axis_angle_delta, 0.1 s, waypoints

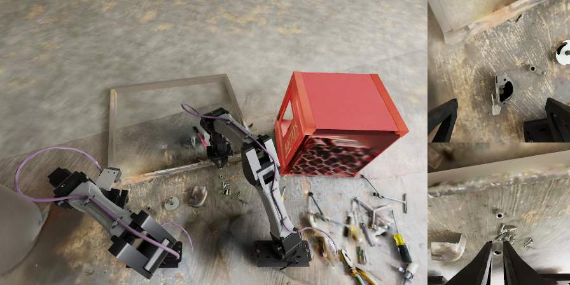R 325 -14 77, -29 -7 -96, 10 -99 4, 10. L 151 363 165, 33 -7 -94, -17 -98 1, 89. Camera -135 32 929, 56 -2 -83, -1 -100 2

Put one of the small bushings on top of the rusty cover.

right position: -5.6 4.9 0.6; rotation: 0.13 -0.24 -0.96 14.0; gripper: 0.0
left position: 0.0 0.0 0.0; rotation: 0.54 0.45 0.71 0.3; gripper: 9.0
